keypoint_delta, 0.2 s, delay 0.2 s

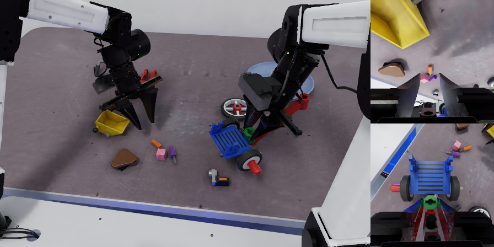R 131 449 480, -39 92 -6, -38 -10 92, 24. L -101 496 570, 33 88 -34, 71 0 70, 35. Camera 550, -1 66 75, 100 1 0

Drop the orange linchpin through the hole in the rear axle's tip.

R500500500494498512504501488 L524486476464519530470518537
